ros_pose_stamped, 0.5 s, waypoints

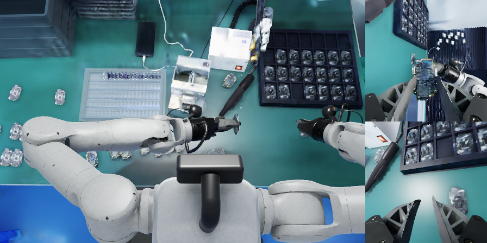R 328 -364 99, 49 28 -82, -1 -94 -33, 25. L 291 -117 177, 22 -93 -31, 2 -31 95, 36. Camera -45 48 1195, 32 0 -95, 1 -100 0
right_pose: {position: {x: 0.3276, y: -0.3640, z: 0.0986}, orientation: {x: -0.953, y: 0.045, z: -0.251, w: 0.160}}
right_gripper: {position: 0.0250}
left_pose: {position: {x: 0.2905, y: -0.1167, z: 0.1767}, orientation: {x: 0.805, y: 0.072, z: 0.084, w: 0.583}}
left_gripper: {position: 0.0363}

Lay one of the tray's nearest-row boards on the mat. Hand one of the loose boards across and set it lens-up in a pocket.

right_pose: {position: {x: 0.3264, y: -0.2922, z: 0.1463}, orientation: {x: -0.877, y: 0.106, z: -0.226, w: 0.411}}
right_gripper: {position: 0.0255}
left_pose: {position: {x: 0.3203, y: -0.1537, z: 0.1938}, orientation: {x: 0.693, y: 0.073, z: 0.073, w: 0.713}}
left_gripper: {position: 0.0232}
